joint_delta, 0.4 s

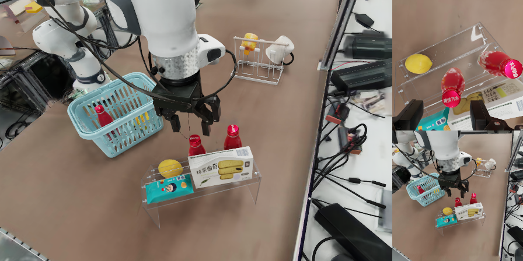R joints -16 36 -12 -62 7 98 -126, 671 -293 289, -1 1 -100, 99 17 -1, 58. Camera 876 -620 727, -33 57 -75, 91 39 -11

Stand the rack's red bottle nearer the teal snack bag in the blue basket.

R499506500475501530495501
